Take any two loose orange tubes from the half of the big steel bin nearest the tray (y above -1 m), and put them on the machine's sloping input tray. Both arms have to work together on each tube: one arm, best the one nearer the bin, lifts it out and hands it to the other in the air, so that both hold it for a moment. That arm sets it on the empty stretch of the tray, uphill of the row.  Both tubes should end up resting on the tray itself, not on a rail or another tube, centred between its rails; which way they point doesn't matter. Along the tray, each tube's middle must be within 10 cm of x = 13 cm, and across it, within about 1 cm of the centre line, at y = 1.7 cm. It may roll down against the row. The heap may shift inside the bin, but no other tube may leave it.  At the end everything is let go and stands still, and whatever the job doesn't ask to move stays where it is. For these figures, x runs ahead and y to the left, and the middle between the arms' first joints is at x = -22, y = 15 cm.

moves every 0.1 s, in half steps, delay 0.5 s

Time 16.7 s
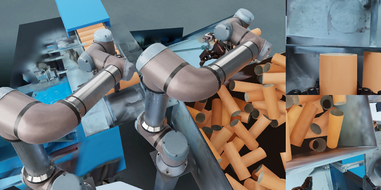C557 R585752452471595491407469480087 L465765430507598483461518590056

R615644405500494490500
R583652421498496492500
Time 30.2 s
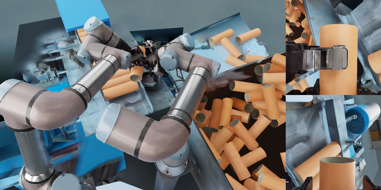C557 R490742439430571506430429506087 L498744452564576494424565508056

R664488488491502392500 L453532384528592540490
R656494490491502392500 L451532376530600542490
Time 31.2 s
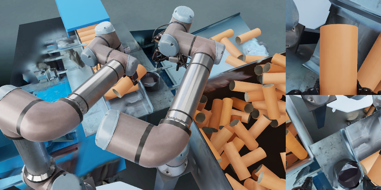C557 R529732435491600500401491509087 L487754429530593480435536567056

L492508496504512504490
L496502498502506502490
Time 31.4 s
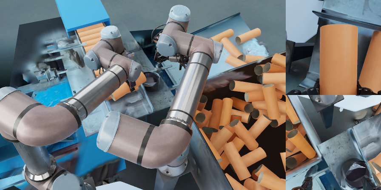C557 R532732435498600499400498509087 L484757424519596480446527580056

hold
hold
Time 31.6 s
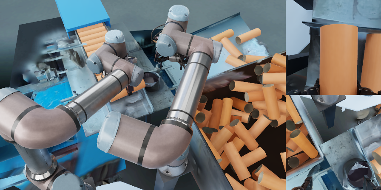C557 R533732435500600499400500509087 L481760422511598482456521587056

hold
hold
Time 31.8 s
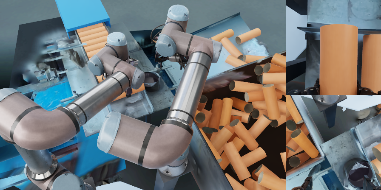C557 R533731435500600500400500509087 L480761421507598483460518590056

hold
hold
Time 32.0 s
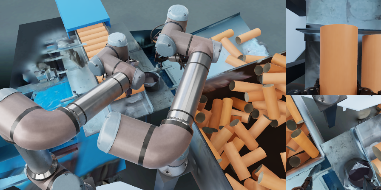C557 R533731435501600500400501509087 L480762421506598483462518591056

hold
hold
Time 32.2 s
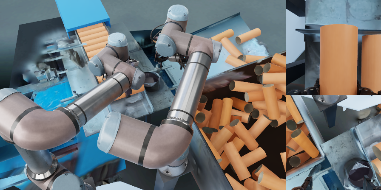C557 R533731435501600500400501509087 L480761421506598484462518591056

L500512504
L498526510
L498550510
L496574508500498500490
L498588502
L500596496
L500590492
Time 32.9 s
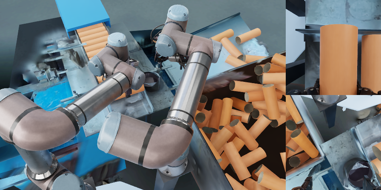C557 R533732435500600500400500509087 L480761421506598484462517591056

L502582490
L502566490
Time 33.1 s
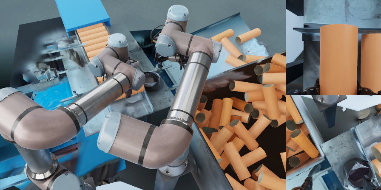C557 R533732435500600499400500509087 L480764422506598484462517591056

L502554492
L502536494498500500517
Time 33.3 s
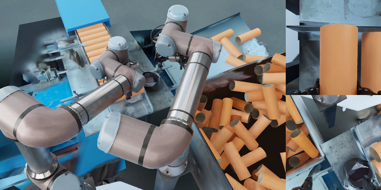C557 R533732435500600499400500509087 L480769422507599484462517591056

L502524496498500500517
L502514496498500500517
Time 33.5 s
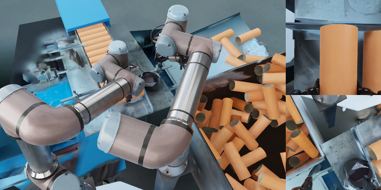C557 R533732435500600499400500509087 L480774422507599484462517591056

L500510498500500500517
L500492500500500500517
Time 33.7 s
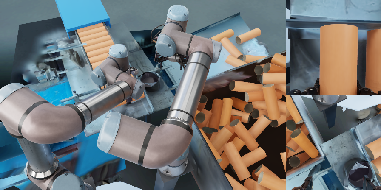C557 R533732435500600499400500509087 L480778421507599484462517591056

L498474504
L496432510
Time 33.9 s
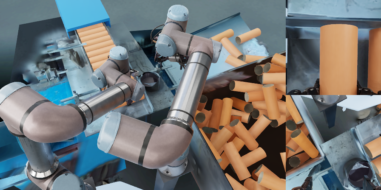C557 R533732435500600499400500509087 L480781421507599484462517591056

L492392518
L490356524
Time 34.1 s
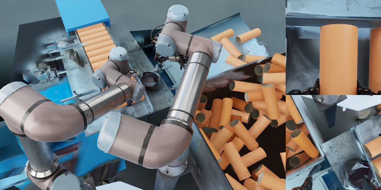C557 R533732435500600499400500509087 L480781421507598484462517591063

L486332528
L488348526
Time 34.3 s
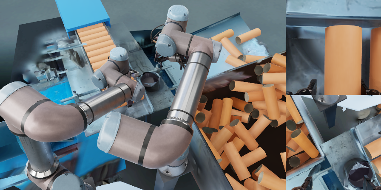C557 R533732435500600499400500509087 L480782420507598484462518591073

L490370520
L492412514
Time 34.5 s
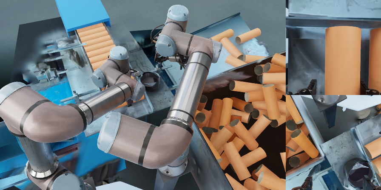C557 R533732435500600499400500509087 L480779421507598484462518591073

L494444508
L496468504
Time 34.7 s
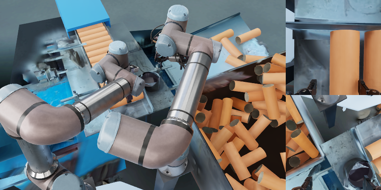C557 R533732435500600499400500509087 L480771422507598484462518591073

L496484504
L498490502
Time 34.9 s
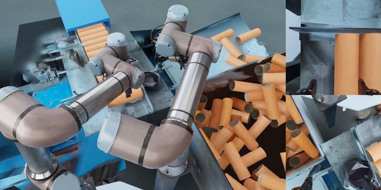C557 R533732435500600499400500509087 L479761424507598484462518591073

L498494502
L498496502
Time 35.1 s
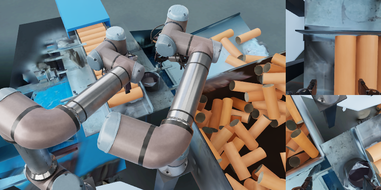C557 R533732435500600499400500509087 L479755425507598484462518591073

hold
hold
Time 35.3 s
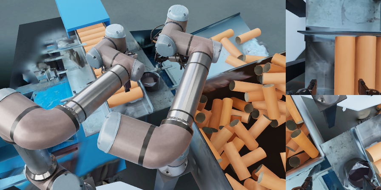C557 R533732435500600499400500509087 L479753425507598484462518591073

hold
hold
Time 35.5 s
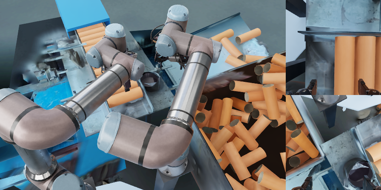C557 R533732435500600499400500509087 L479753425507598484462518591073

hold
hold
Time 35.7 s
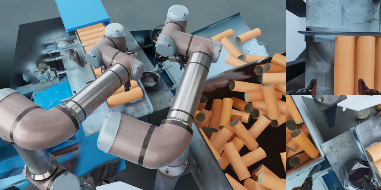C557 R533732435500600499400500509087 L478752425507598484462518591073

hold
hold
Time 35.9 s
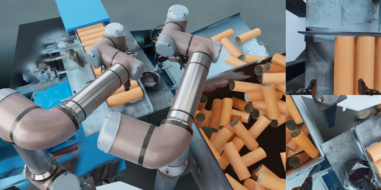C557 R533732435500600499400500509087 L478752425507598484462517591073

hold
hold
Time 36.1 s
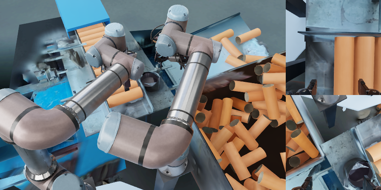C557 R533732435500600499400500509087 L478752425507598484462517591073

hold
hold
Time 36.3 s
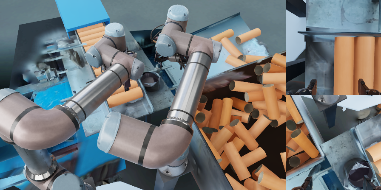C557 R533732435500600499400500509087 L478752425507598484462517591073

hold
hold
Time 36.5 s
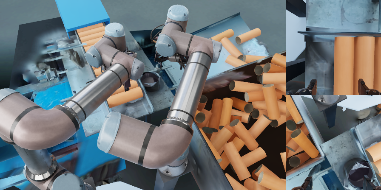C557 R533732435500600499400500509087 L478752425507598484462517591073

hold
hold
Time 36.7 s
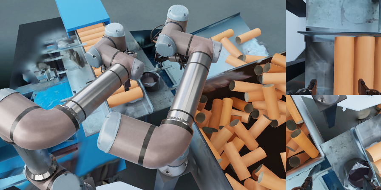C557 R533732435500600499400500509087 L478752425507598484462517591073

done
